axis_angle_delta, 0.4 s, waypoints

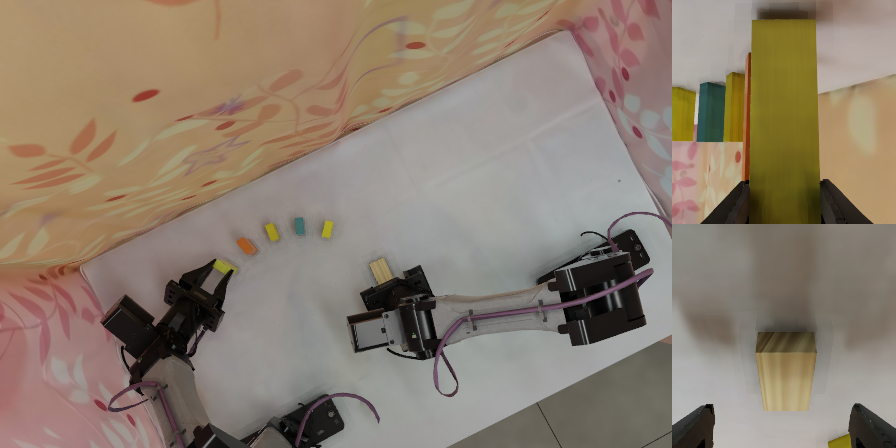R 150 23 51, 32 -2 -95, 6 100 0, 60. L 311 271 87, 42 -72 -55, 86 51 -1, 28. Camera 221 89 1227, 6 -3 -100, -47 -88 0

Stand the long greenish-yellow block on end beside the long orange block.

right position: 0.4 0.4 -2.3; rotation: -0.11 0.34 0.93 1.1
left position: -0.4 -0.3 -0.7; rotation: 0.66 -0.05 -0.75 1.2; gripper: 1.6
